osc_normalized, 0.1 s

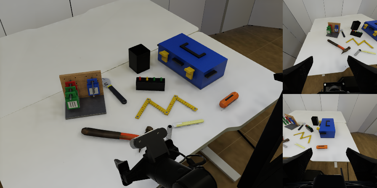R 104 -301 226, 86 6 -51, 8 -100 1, 100. L 102 313 228, 85 2 -53, -1 -100 -7, 100. Camera -230 524 803, 61 -41 -68, -56 -83 0

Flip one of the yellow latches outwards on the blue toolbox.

[0.025, -0.003, 0.047, 0.000, 0.000, 0.000, -1.00, 0.000, 0.000, 0.000, 0.000, 0.000, 0.000, -1.00]
